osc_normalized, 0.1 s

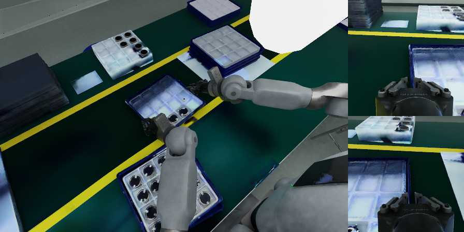R 622 -193 35, 76 7 -64, 10 -100 0, 16. L 594 97 35, 81 7 -58, 9 -100 0, 16. Camera 185 235 760, 41 -31 -86, -61 -79 0

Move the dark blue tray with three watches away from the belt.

[-0.004, 0.011, -0.012, 0.005, 0.002, -0.002, 0.70, 0.000, -0.001, -0.012, 0.000, 0.000, 0.000, 0.71]
